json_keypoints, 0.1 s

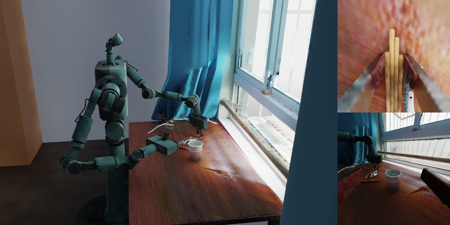R 331 -288 192, 79 61 -1, 61 -79 0, 86. L 579 149 14, 18 11 -98, 50 -87 0, 26. Camera 83 -1767 889, 13 93 -34, 99 -14 0
{"right": {"points": [236.1, -361.4, 193.0, 298.8, -246.2, 192.0, 363.5, -330.1, 192.4]}, "left": {"points": [556.7, 135.8, 131.3, 590.1, 129.2, 14.0, 567.3, 168.6, 14.1]}}

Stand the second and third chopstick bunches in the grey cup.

{"right": {"points": [236.2, -361.4, 192.9, 298.9, -246.2, 192.0, 363.6, -330.2, 192.3]}, "left": {"points": [555.7, 136.7, 133.6, 583.1, 139.7, 16.3, 573.8, 157.5, 16.3]}}
